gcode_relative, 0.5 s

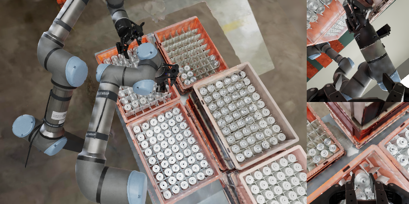R 675 0 247, 17 -27 -95, -79 -61 3, 35. L 617 165 426, -32 -95 6, 72 -20 66, 88. Camera 370 -273 1265, 19 24 -95, 78 -63 0

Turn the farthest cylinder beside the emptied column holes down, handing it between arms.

T1 G91 G1 X-1.1 Y-0.5 Z-16.3 A0.0 B0.0 C0.0 S0.2
